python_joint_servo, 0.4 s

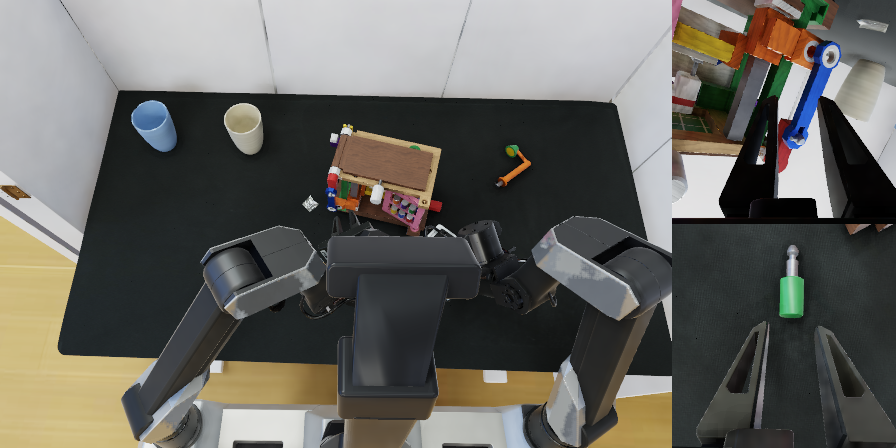R joints 31 107 -21 -37 3 -17, 269 -146 38, 38 40 -84, 72 -69 0, 32. L joints -58 128 -53 -43 60 125, 352 35 91, 89 12 -45, -30 88 -36, 27. Camera -30 40 968, 39 1 -92, 1 -100 -1
right.servo_j([0.538, 1.866, -0.375, -0.640, 0.048, -0.297])
right.gripper.move(0.032)
left.servo_j([-1.005, 2.237, -0.921, -0.743, 1.052, 2.185])
left.gripper.move(0.027)

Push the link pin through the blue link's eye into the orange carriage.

right.servo_j([0.537, 1.942, -0.390, -0.712, 0.056, -0.292])
left.gripper.move(0.028)
